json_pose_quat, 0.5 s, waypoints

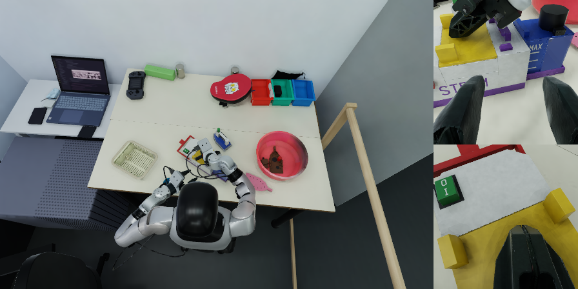R 360 40 88, 62 46 -64, 59 -81 -1, 0. L 224 72 110, 68 -69 -25, -71 -71 1, 42. Camera -127 -45 1083, 47 1 -88, 6 -100 2
{"right": {"position": [0.360, 0.040, 0.088], "rotation": [0.138, -0.861, -0.276, -0.404], "gripper": 0.000}, "left": {"position": [0.224, 0.072, 0.110], "rotation": [0.237, 0.732, -0.300, 0.564], "gripper": 0.042}}

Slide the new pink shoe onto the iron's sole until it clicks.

{"right": {"position": [0.362, 0.013, 0.148], "rotation": [0.136, -0.862, -0.277, -0.402], "gripper": 0.071}, "left": {"rotation": [0.239, 0.732, -0.295, 0.566], "gripper": 0.043}}
